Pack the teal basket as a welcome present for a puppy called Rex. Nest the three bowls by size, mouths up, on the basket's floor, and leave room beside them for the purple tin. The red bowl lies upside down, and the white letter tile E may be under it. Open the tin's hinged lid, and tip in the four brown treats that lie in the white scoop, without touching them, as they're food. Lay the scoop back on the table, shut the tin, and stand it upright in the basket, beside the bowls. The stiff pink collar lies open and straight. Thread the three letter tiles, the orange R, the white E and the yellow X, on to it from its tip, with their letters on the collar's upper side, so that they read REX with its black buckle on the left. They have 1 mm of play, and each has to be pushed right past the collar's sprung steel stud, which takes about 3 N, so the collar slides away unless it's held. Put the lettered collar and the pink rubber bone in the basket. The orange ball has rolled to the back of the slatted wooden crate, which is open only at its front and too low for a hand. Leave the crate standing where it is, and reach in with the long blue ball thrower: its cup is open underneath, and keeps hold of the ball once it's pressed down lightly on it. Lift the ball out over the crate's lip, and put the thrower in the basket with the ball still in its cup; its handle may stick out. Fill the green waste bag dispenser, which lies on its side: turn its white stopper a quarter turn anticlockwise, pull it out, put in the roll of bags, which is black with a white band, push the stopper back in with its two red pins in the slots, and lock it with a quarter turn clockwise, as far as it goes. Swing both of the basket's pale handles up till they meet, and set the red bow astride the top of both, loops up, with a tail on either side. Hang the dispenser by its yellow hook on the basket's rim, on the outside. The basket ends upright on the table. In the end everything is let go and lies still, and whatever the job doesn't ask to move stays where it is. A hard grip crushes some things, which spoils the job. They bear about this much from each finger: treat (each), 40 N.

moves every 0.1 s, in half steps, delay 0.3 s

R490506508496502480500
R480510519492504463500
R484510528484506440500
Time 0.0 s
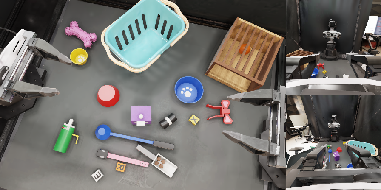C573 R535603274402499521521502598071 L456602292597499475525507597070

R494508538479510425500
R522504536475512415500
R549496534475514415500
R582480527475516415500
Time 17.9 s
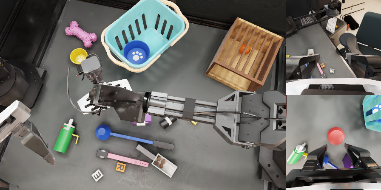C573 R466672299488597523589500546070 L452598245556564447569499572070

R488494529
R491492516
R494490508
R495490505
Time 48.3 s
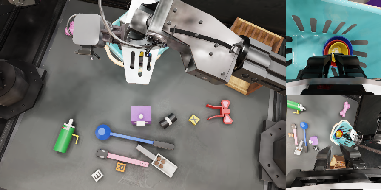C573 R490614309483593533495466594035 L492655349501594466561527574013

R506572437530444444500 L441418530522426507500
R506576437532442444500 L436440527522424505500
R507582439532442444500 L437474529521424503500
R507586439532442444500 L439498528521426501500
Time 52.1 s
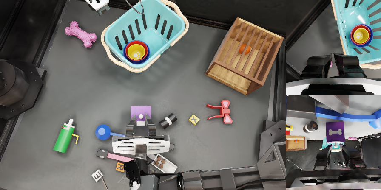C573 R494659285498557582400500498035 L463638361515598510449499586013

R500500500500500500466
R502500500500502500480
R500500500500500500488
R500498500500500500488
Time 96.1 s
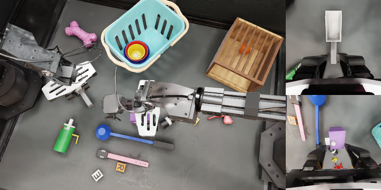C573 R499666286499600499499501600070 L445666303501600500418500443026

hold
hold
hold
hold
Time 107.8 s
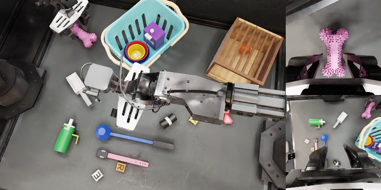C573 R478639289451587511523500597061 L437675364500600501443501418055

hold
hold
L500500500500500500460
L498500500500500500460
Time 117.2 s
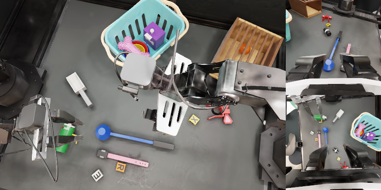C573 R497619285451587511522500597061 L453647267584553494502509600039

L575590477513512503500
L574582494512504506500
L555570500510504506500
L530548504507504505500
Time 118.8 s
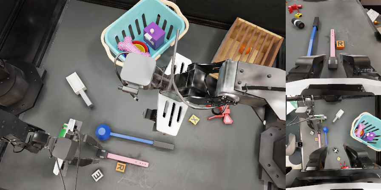C573 R497619285451587511522500597061 L464667256580557481523500597039

hold
L500522498
L499546496
L500546498
L498534498
L499524496
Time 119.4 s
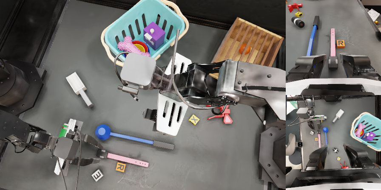C573 R497619285451587511522500597061 L464671257580557481522501597039

L499522496
L500514498
L500506498
hold
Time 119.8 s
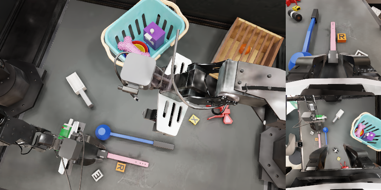C573 R497619285451587511522500597061 L464677257580558482523500597039

hold
hold
hold
L500500498500500500461
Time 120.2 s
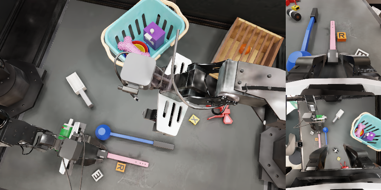C573 R497619285451587511522500597061 L464677256580557481523500597039

L498502498500502502460
L498502498500502500474
L498500498500500500478
L498502500500500500478
L498502500502500500478
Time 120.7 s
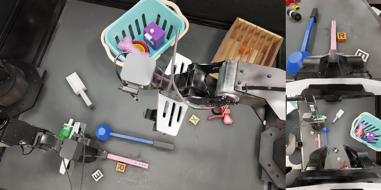C573 R497619285451587511522500597061 L464677256580557481523500597023

L497502503
hold
hold
hold
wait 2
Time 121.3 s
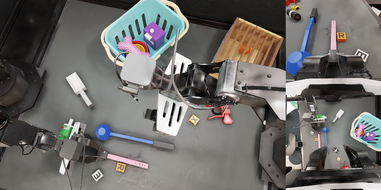C573 R497619285451587511522500597061 L464677256580557481523500597023

hold
hold
R485510489490514494476
R470518478483530489476
R449530462478548482487 L500482500
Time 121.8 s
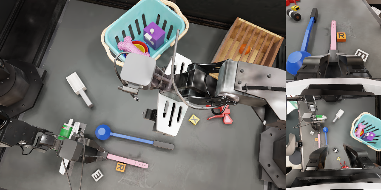C573 R497619285451587511522500597061 L464677256580557481523499597023

R438536452477560479500 L502466498
R438544444481566478500 L502438500
R442546441485570479500 L503420497
R450546440492572481500 L513420511494492499490
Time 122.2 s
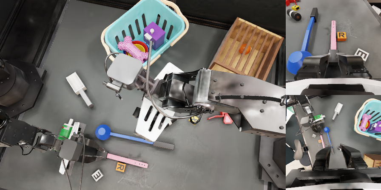C573 R491624279463593510550510586038 L464676256579558482523498597023

R454550441496574482500 L521430528494484499490
R464550438503574485500 L543452572493462497490
R470550437508576488500 L563470609493446495490
R480558429515582493500 L564480631493436495490
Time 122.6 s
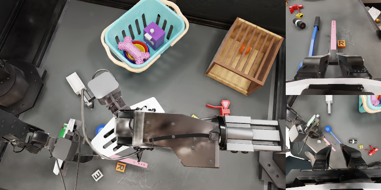C573 R482634268482597515585508552038 L464665259579559484522497598023

R487570425521586495500 L559486643495434495490
R493572434522572497500 L539488612497448497490
R496568444518558500500 L529490582500462498490
R497572470513536501500 L517492541500480498490
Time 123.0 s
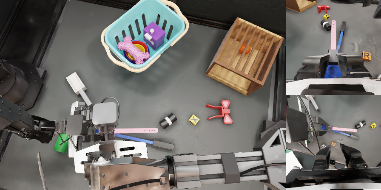C573 R478647255500597525600500501038 L472663279580559511487500599023

R496576491508522500500 L514490515499492496490
R496568501506510501500 L512490506
R501560506 L511490502
R501534506 L511490502
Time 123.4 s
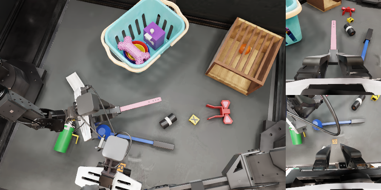C573 R477661247507595531597501474038 L474663289577559523472499596023

R503514503 L513490501
R503500503 L511492502
R503498503 L506494501
R503498505 L504496499
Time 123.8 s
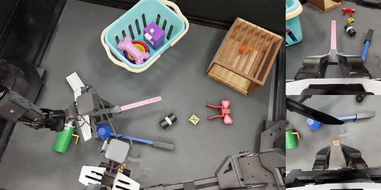C573 R477669247508594532596501473038 L475663290578558523472499596023

R503498505
R502496502
R500496502
R500496500
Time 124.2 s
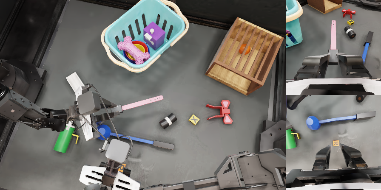C573 R477669247508594533596501473038 L476662290578558524471500596023

R500496500
R500496500
hold
R502520498498494500500
R503544495498488500500
R501542494498490500500
R499530496
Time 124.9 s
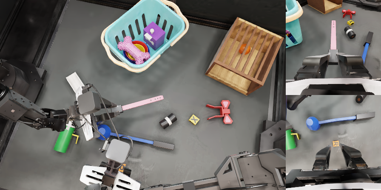C573 R478670248509594533596500473038 L476662290578558524471500596023

R498524500
R500530502
R500526502
R502518502
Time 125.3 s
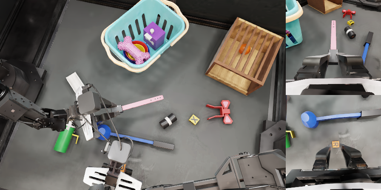C573 R477675247506594533597501477038 L476662290578558524471500596023

R502512502
R500508502
R500508502
R500508502
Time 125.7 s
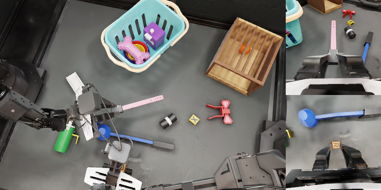C573 R477677247507594533597501477038 L476662290578558524471500596023

R500506502
R500504502
hold
hold
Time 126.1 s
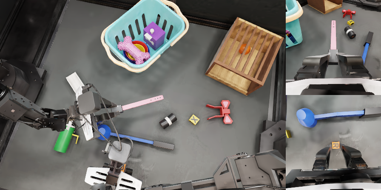C573 R478678247507594533597500477038 L476662290578558524471500596023

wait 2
R498500502500500502462
R500500500500500500462
R500500500500500500475
R500500502500500500475
R500500502500500500475
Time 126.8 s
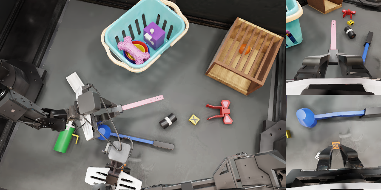C573 R477678247507594533597501478026 L476662290578558524471500596023

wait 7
R500470500
R500438500
R500388500499500504490
R489342496499502513490
R487332499497498515490
R491342504497494513490
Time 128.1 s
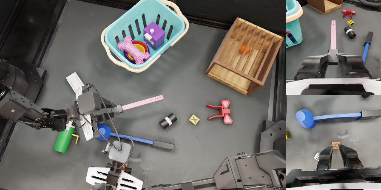C573 R479674247510594534597498478026 L476662290578558524471500596023

R496368519494482508490
R502384534489474505490
R505406558483458498490
R507420578480448494490
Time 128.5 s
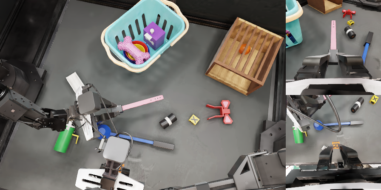C573 R479650247504594532599501484026 L476662290578558524471500596023

R515444595477436491490
R525462601477428489490
R534474599476424495490
R541480593475424499490
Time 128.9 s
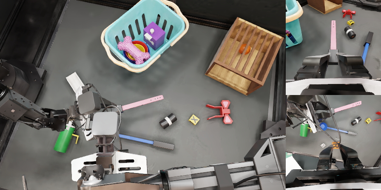C573 R481639259502597523598494518026 L476662290578558524471500596023

R550480587477422505490
R555484582479422509490
R560484577483424516490
R566486573484424520490
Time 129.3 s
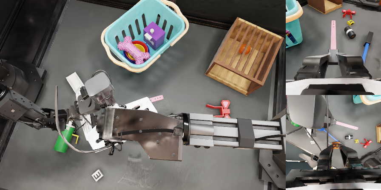C573 R488637276499600508575495566025 L476662290578558524471500596023

R573490568492422526490
R578494564497422531490
R580506556504426534490
R579518552507430533490
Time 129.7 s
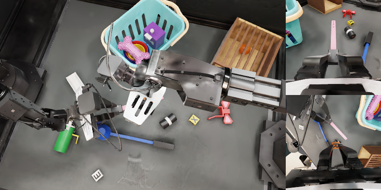C573 R501636290489599496532507595025 L476662290578558524471500596023

R564538539507444529490
R552554531506458525490
R529580518502476518490
R514600509500488510490
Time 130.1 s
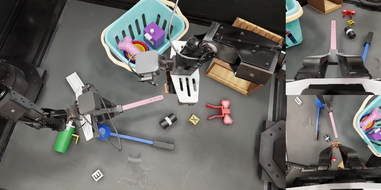C573 R516640300474596492483504598025 L476662290578558524471500596023

R496606501497498505490
R487608497
R474570494
R462530488
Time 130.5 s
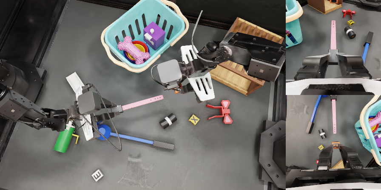C573 R521655302468594491470499595025 L476662290578558524471500596023

R466508487
R474500492
R481500498
R486500501
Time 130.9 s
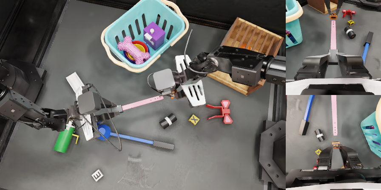C573 R518663301469595490471500596025 L476662290578558524471500596023

R484500500
R484500500
R487500499
R494498499
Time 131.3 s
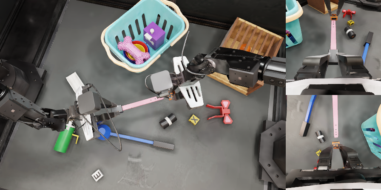C573 R517663301469595490471500596025 L476662290578558524471500596023

R496498499
hold
hold
hold
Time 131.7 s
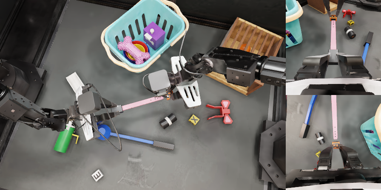C573 R516663301468594490471501596025 L476662290578558524471500596023

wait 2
R498502498501498504490
R497508497499498506490
R496510499499498506490
R503514495497500505490
R508514498
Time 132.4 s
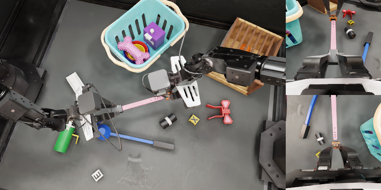C573 R514663301466593490471500596025 L476662290578558524471500596023

R510512500
R512512499
R513510501
R513510501
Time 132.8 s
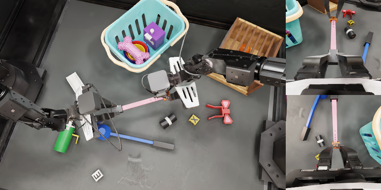C573 R513663300463592489470500595025 L476662290578558524471500596023

R513508501
R511506502
R507506503
R503502503
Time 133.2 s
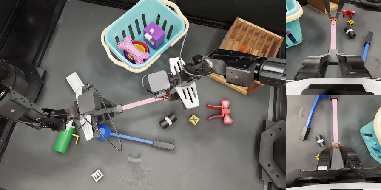C573 R514664300463592488470500595025 L476662290578558524471500596023

hold
hold
hold
R500498502
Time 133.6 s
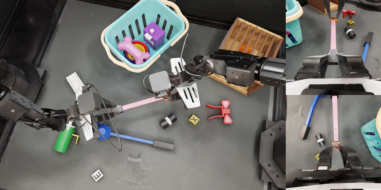C573 R515664300464592489471500596025 L476662290578558524471500596023

R500496502502500498490
R502496502
R498494500
R496494501
R494494499
R494492499
R494492499
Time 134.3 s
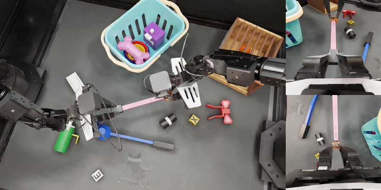C573 R515665301465593489470500595025 L476662290578558524471500596023

R494494501
R494494501
R496494501
R498496500
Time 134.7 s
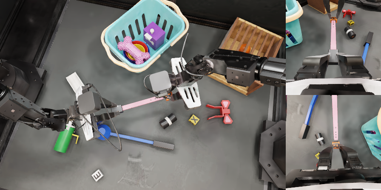C573 R515665301465593489471500596025 L476662290578558524471500596023

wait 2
R491494498499500504490
R483490496498498509490
R480490492496498511490
R478488493497500513490
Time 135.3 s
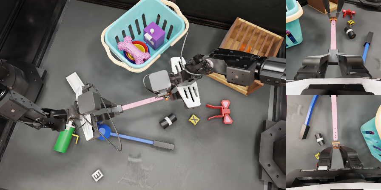C573 R515664301465593489471500596025 L476662290578558524471500596023

R485492497498500509490
R494496499
hold
hold
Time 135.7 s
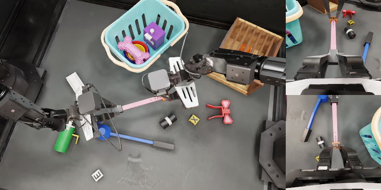C573 R512663300459590487470501596025 L476662290578558524471500596023

hold
hold
hold
hold
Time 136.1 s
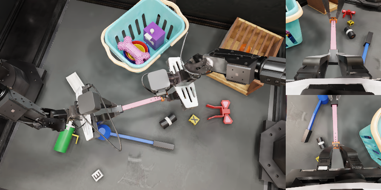C573 R511662300459590486470501595025 L476662290578558523471500596023

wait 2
R481498498502500498490
R465496500
R457498493503500495490
R454500486503498493490
R446496479505498495490 L503498495
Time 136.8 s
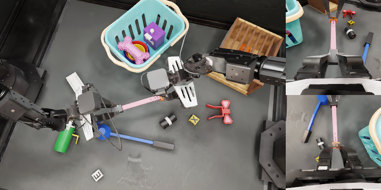C573 R510662300460591487471501596025 L476662290578558524470500595023

R441494474505496497490 L505496495
R439494473503496497490 L505496495
R444496478503496495490 L505496495
R454500486503498493490 L503498497
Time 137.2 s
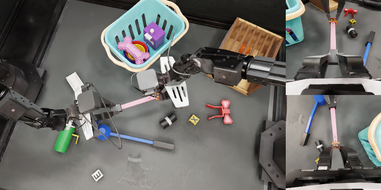C573 R504662299464593489472501596026 L475662290577558524469501595023

R459502489505498493490
R477506491503500493490
R497506495
R505510497
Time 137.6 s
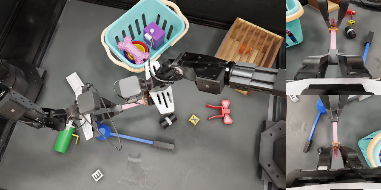C573 R496662296467594490470500596025 L476662290578558524471500596023

R504510499
R504508499
R504510499
R504508499
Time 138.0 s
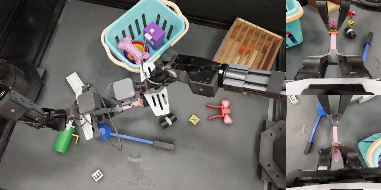C573 R495662295468594490471500596025 L476662290578558524471500596023

R504508499
R503508497
R504506499
R504506499
R504504499
R503504497
R504504499
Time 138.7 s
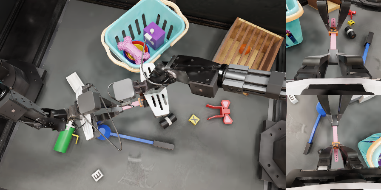C573 R495662295469594491471500596025 L476662290578558524471500596023

hold
R502504498
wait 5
R500500500500500500515
R500500500500500500515
R500500500500500500513
hold
hold
R498496500
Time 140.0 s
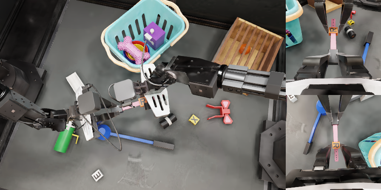C573 R496663295469595490471500596039 L476662290578558524471500596023

hold
R505476503
R511452504
R512404506
R506360509
R499336513
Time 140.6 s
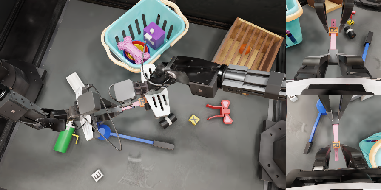C573 R497662294471595489470502595039 L476662290578558524471500596023

R497330513
R489340507503506503500
R481352498503512503500
R460382476503528503500
